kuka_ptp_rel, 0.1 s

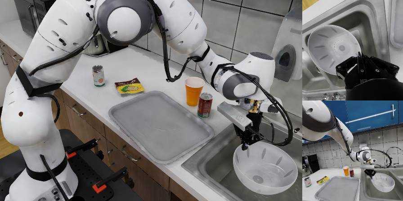R joints -24 36 -8 -101 -2 137 -13, 556 -360 51, -6 -9 -99, 33 94 -10, 6. Camera -140 -603 724, 56 59 -58, 72 -69 0

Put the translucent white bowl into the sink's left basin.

PTP_REL {A1 -0.06, A2 1.96, A3 0.09, A4 0.63, A5 0.22, A6 1.30, A7 0.03}
GRIP(0.0)
